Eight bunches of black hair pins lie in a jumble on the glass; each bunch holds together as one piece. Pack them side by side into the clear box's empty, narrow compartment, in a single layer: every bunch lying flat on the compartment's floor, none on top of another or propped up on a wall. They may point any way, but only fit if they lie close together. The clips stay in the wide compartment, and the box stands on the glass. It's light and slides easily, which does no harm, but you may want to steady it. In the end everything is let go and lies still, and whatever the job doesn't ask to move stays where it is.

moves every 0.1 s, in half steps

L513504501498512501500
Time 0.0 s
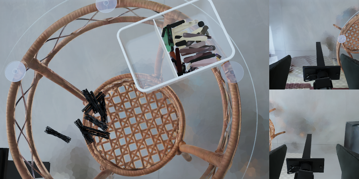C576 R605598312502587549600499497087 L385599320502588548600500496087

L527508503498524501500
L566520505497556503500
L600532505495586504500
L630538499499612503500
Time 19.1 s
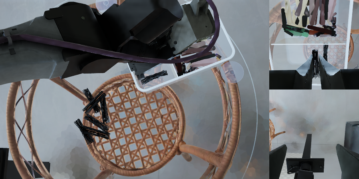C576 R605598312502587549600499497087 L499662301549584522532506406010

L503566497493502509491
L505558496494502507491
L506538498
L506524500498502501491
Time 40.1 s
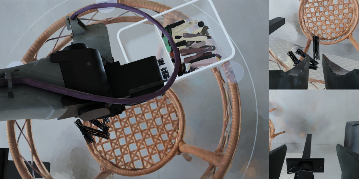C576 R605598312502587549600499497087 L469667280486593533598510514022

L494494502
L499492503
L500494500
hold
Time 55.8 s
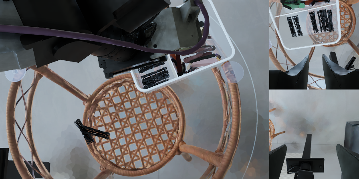C576 R605598312502587549600499497087 L485648293535593511511507401023

L420534340482568531500
L416534354482566526500
L418538369483564522500
L437556408487546511500
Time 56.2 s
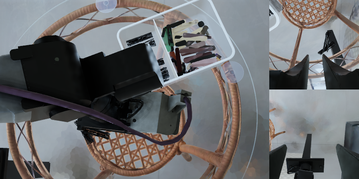C576 R605598312502587549600499497087 L473656271518598494479498402023

L459572443492530501500
L478560470495516493500
L479540478496512495500
L487516482496510495500
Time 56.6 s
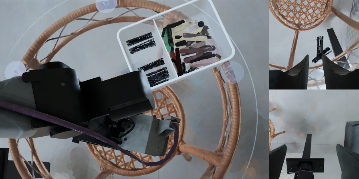C576 R605598312502587549600499497087 L470666268517598492473497404023

L489504483496508495500
L491498482496508495500
L491498482496506495500
L491498482496506495500
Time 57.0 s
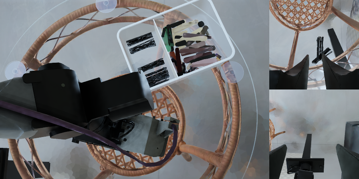C576 R605598312502587549600499497087 L470667268518598492472497404023

L491498482496506495500
L494494485496506495500
L499494492497504497500
L500498496
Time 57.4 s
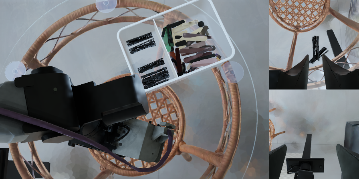C576 R605598312502587549600499497087 L469666266520598489470496405023

hold
hold
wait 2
L496514500
L494528500501500497500
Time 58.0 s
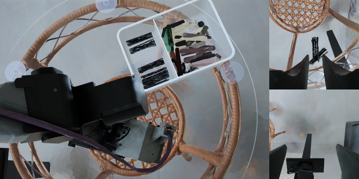C576 R605598312502587549600499497087 L469667266521597489469496405023

L493536498500500496500
L493538498500498496500
L497530499502498495500
L498526501502498495500
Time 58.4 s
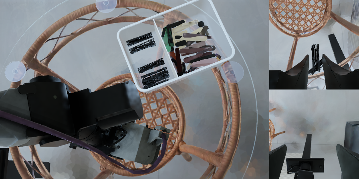C576 R605598312502587549600499497087 L469674266524596490469498405023

L501520502502498495500
L501514502
L501506502501498497477
L499506503500498500477
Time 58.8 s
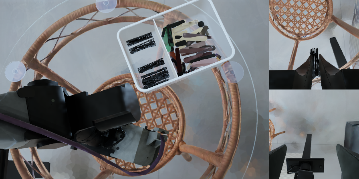C576 R605598312502587549600499497087 L469675265527596490469499405010

L497508503501498502490
L495506504501498502491
L495506504501498502491
L498486505503498497491
L500466504503498492491
L505424509506496481491
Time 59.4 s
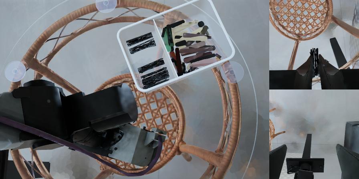C576 R605598312502587549600499497087 L469673265530595491469500405010

L511388513508494471491
L541384546505476468491
L571394580502458471491
L596420622498442477491
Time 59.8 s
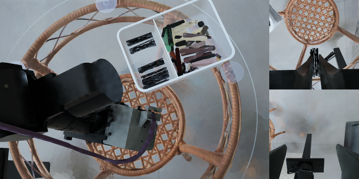C576 R605598312502587549600499497087 L476656273546589497480507402010

L606442642493434481491
L590472652491432488491
L581482655491432488491
L563496637492442490491
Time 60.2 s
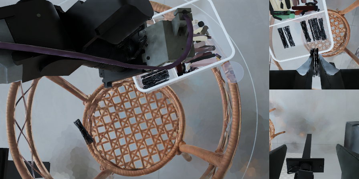C576 R605598312502587549600499497087 L490652296551585510513503401010

L550510620493450492491
L531522576493466498491
L520526546494480502491
L514512525498488501491
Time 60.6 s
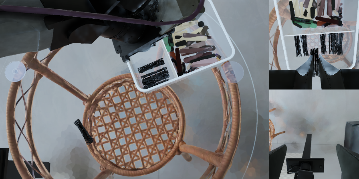C576 R605598312502587549600499497087 L494657305549586513528499404010

L513498523502492499491
L513492523503492497491
L513490523504494499491
L513492523504494499491
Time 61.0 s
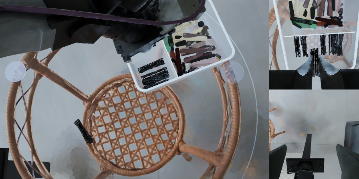C576 R605598312502587549600499497087 L494657306549586514529498404010

L511492524504494499491
L505496518
L500500511
L500502504
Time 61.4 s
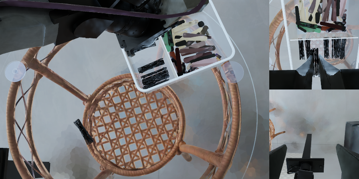C576 R605598312502587549600499497087 L495656308549586516531500405010

hold
hold
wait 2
L500516500497500503491
L500534500496500506491
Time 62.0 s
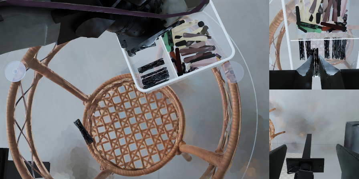C576 R605598312502587549600499497087 L496657308548586516532500405010

L500558500495500508491
L499570498493500509491
L500568500495500508491
L499566498495500508491
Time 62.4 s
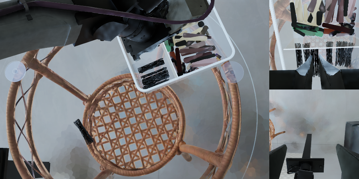C576 R605598312502587549600499497087 L496668308543589513532498405010

L499550498496500506491
L499536498
L498518505503502503491
L495510510506502504491
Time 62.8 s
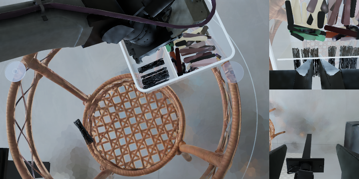C576 R605598312502587549600499497087 L496673308541590512532498405010

L493508515510502505491
L492506518513502506491
L493502515510502505514
L497502510507502502505
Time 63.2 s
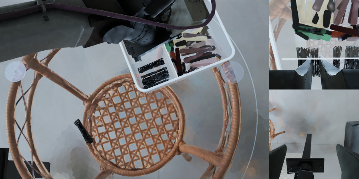C576 R605598312502587549600499497087 L495673310539591515533502405015

L503474507507502495500
L505446509509504490500
L507410508513504482500
L510372509517504476500
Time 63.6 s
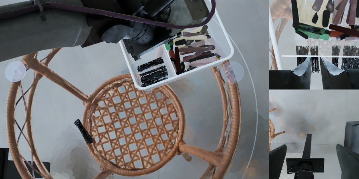C576 R605598312502587549600499497087 L495670311540590517533503406015

L507342508521502471500
L504336505522502468500
L484364476519520482507
L463394448518538495507
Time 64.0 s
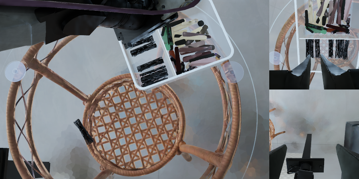C576 R605598312502587549600499497087 L494648311551583523531508405019

L443454408512570515505
L429504377508596531500
L418540353500616539500
L416548352495626536500
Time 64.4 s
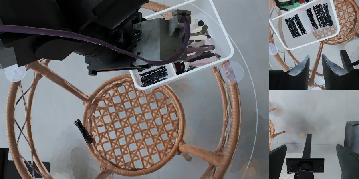C576 R605598312502587549600499497087 L481649294539592504488509401021

L409538357487630528500
L410528359482632520500
L416534369478624509500
L422544380473614502500
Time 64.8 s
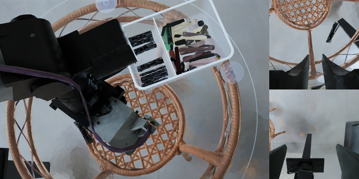C576 R605598312502587549600499497087 L466656274515596477433493426021

L448562415480580493500
L473574446486550486500
L487558466492528484500
L487540471492516490500
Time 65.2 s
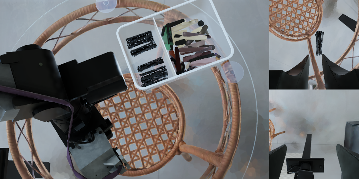C576 R605598312502587549600499497087 L461667269511595470417492444021

L490520474493512492500
L491508476493508494500
L491504476492508497500
L491502476492508497500
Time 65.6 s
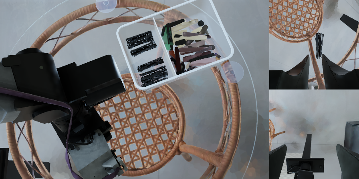C576 R605598312502587549600499497087 L461669268511595470416493446021

L493502475492508497500
L491502476492506497500
L495498481494506496500
L498496488496504495500
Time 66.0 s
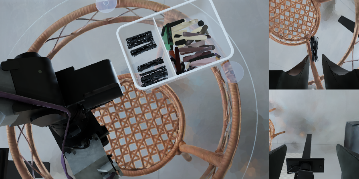C576 R605598312502587549600499497087 L460669266511594467415492448021

L502496495
hold
hold
hold
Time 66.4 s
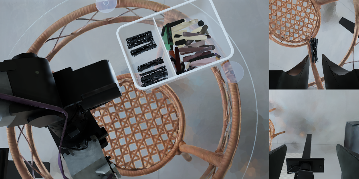C576 R605598312502587549600499497087 L460669265512593466414493449021

hold
L500512500501498497500
L499524498500496496500
L496530495500496496500
L494530496500496496500
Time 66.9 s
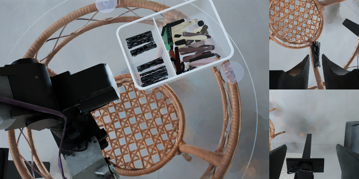C576 R605598312502587549600499497087 L461673265516593467414497449021

L497522499
L500514500501496497500
L502508499499496498478
L499506498500496500478
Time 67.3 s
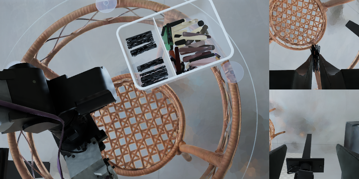C576 R605598312502587549600499497087 L461675265519593468414500448010

L497506499499498503490
L496506500499498503490
L496506500500498504490
L498486501501498497490
L500466500503498492490
L510426509508490482490
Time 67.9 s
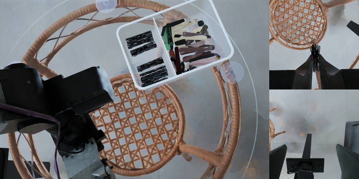C576 R605598312502587549600499497087 L461672265523592469415503448010

L518394519510480477490
L550396558508444482490
L586406596506410489490
L607430628499380496490
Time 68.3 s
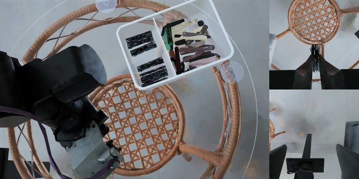C576 R605598312502587549600499497087 L471656272540589480431514429010

L606456642490364502490
L599476646485358499490
L594480646483356494490
L580494630485372493490
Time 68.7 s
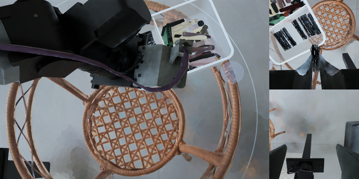C576 R605598312502587549600499497087 L488652292548588502489508401010

L567510618485386493490
L538526582489420500490
L519532555493448503490
L507518536499470503490
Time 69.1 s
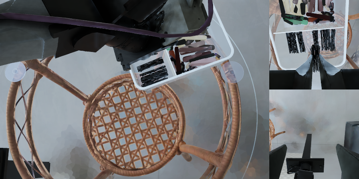C576 R605598312502587549600499497087 L493657301544589512525500403010

L508504533503482501490
L508494533506486500490
L508496533506488500490
L506498532506490500490
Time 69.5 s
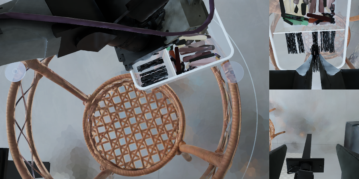C576 R605598312502587549600499497087 L494657301545589512528499404010

L505498530506492500490
L503500525505492502490
L502500516503496501490
L501500508
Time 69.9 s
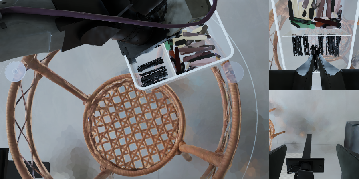C576 R605598312502587549600499497087 L495656305544588516531502405010

hold
hold
hold
hold
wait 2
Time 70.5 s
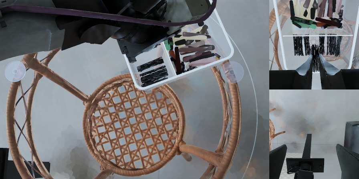C576 R605598312502587549600499497087 L495656305544588516532502405010

hold
hold
L500516500501500504490
L499530503500500506490
L500550504499502509490
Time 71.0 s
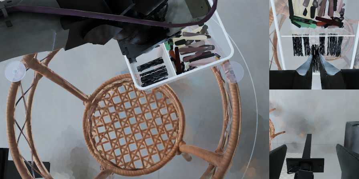C576 R605598312502587549600499497087 L494659305542590515532501405010

L502562506500504511490
L503556507501504508490
L503546507503504507490
L504522505
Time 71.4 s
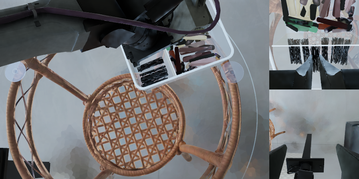C576 R605598312502587549600499497087 L494668306536592514531502405010

L503508503
L505500502
L505498502
L505500502
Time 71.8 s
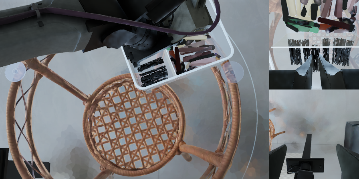C576 R605598312502587549600499497087 L494669306536592514531503405010

L505500502
L502500499
hold
hold
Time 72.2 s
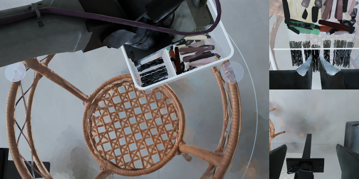C576 R605598312502587549600499497087 L495669307537592515530503405010

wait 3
L497502497
hold
hold
L497514497497500503490
L499524496
L498532494495500504490
L496538495494500507490
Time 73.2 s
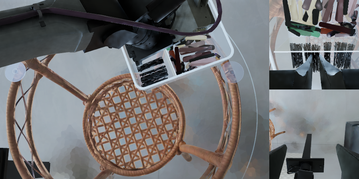C576 R605598312502587549600499497087 L495670307537592515530504405010

L493534494494500507514
L493524494496500506505
L499486496499500498500
L502456499502500493500
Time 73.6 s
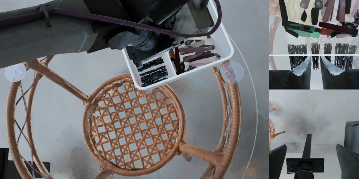C576 R605598312502587549600499497087 L495672307536592514530503405015

L502416499505500485500
L504376499511500479500
L493346492513500473500
L476344483512500474500
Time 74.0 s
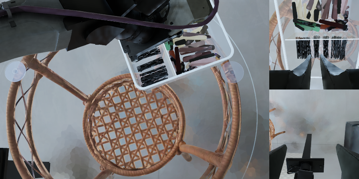C576 R605598312502587549600499497087 L495656307544588519530505405015

L453376473507500485540
L441408465503500492540
L450454470498500501540
L464486478497500503533
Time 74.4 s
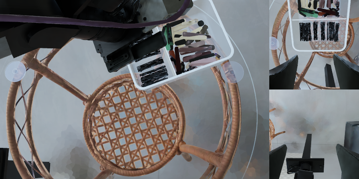C576 R605598312502587549600499497087 L488642303548585521531506405070

L478500487497500503525
L483500489497500503509
L492488495
L493486494
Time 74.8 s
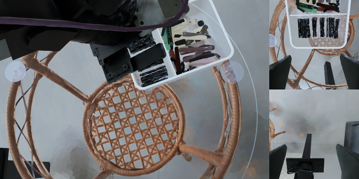C576 R605598312502587549600499497087 L486644302546586520530506405086

L494486496
L494486496
L497484497
L499486496
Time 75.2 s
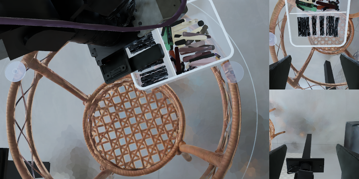C576 R605598312502587549600499497087 L485643302546586520530506405086

L501490497
L502496499
hold
hold
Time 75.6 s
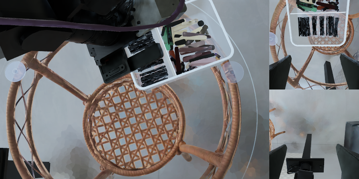C576 R605598312502587549600499497087 L485642301547586520530506405086

hold
hold
hold
hold
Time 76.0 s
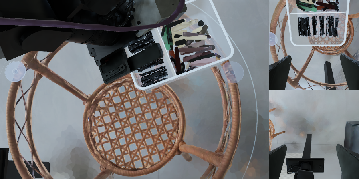C576 R605598312502587549600499497087 L485642301547586520530506405086

hold
hold
hold
hold
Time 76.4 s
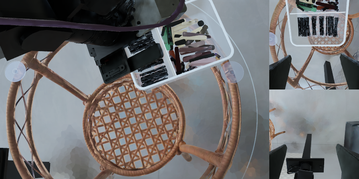C576 R605598312502587549600499497087 L485642301547586520530506405086

hold
hold
